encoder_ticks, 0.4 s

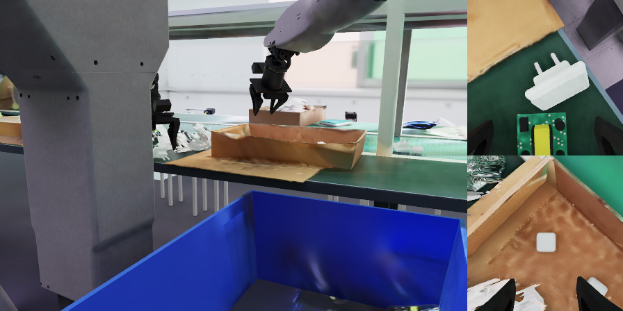R joints -61 -54 92 108 -74 -39 -10, 537 -96 125, 34 41 -85, 77 -64 0, 49. L joints 13 49 -48 -109 -18 8 74, 341 131 28, -24 -40 -88, -87 50 1, 84. Camera -496 -616 231, 84 50 -20, 51 -86 0
1350,1431,3094,3274,1209,1599,1937,49,2193,2610,1500,813,1847,2139,2887,84

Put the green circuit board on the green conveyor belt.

1354,1430,3095,3277,1209,1603,1931,50,2190,2600,1492,822,1836,2136,2883,43
